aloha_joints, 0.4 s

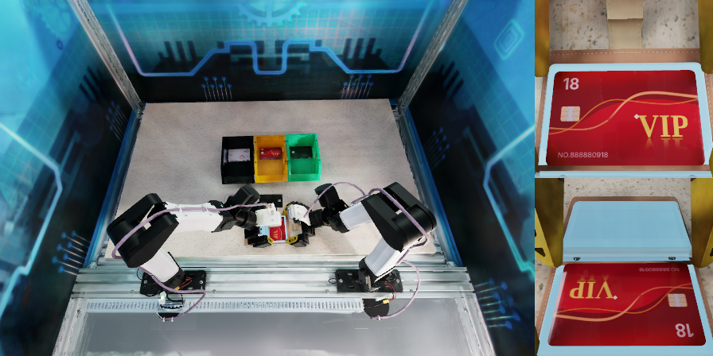R joints 29 95 20 23 -53 -46, 177 -56 18, -6 88 -48, 100 7 0, 90. L joints -49 91 35 1 23 31, 174 3 21, 4 -65 -76, -100 -4 -2, 88. Camera -166 0 942, 50 1 -86, 0 -100 -1
[-0.858, 1.595, 0.611, 0.016, 0.407, 0.542, 0.95, 0.505, 1.664, 0.353, 0.398, -0.917, -0.798, 0.97]

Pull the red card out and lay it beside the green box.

[-0.855, 1.613, 0.615, 0.012, 0.415, 0.539, 0.95, 0.508, 1.669, 0.349, 0.341, -0.878, -0.787, 0.97]
